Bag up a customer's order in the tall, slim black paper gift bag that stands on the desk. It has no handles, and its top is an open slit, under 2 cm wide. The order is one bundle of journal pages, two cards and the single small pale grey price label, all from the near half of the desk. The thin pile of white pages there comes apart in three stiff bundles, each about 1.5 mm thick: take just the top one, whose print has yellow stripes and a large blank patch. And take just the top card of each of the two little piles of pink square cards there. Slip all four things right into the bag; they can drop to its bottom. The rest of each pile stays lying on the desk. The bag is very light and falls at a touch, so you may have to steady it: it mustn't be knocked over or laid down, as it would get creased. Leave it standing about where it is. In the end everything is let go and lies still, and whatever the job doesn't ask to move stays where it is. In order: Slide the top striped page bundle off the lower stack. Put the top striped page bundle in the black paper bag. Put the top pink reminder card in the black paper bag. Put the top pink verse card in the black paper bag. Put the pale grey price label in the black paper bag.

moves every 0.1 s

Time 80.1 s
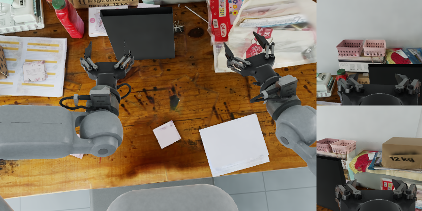C575 R554751365464535586592499539087e634704228 L463744360500536593600503499089e383683289

L499497494e501485498
L498496495499500500500e501482498
L499497495
L499498497
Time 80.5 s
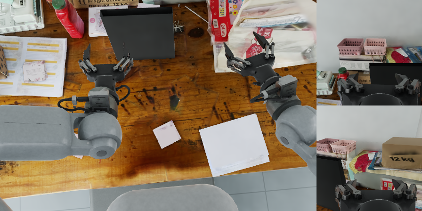C575 R554751365464535586592499539087e634704228 L462743359500538593600503499089e383679288

L499499498
hold
hold
hold
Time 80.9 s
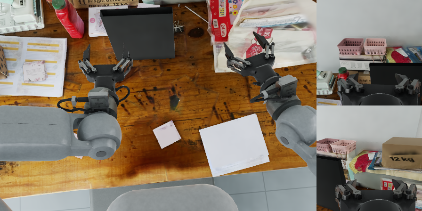C575 R554751365464535586592499539087e634704228 L462743358500538593600503499089e383679288

hold
hold
hold
hold
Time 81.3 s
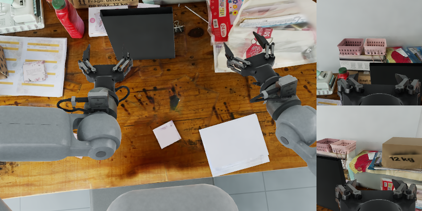C575 R554751365464535586592499539087e634704228 L462743358500538593600503499089e383679288

hold
hold
hold
hold
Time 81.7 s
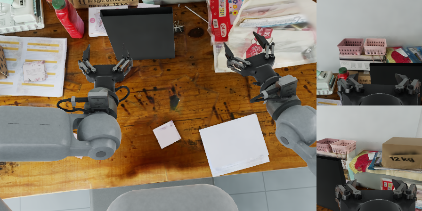C575 R554751365464535586592499539087e634704228 L462743358500538593600503499089e383679288

done
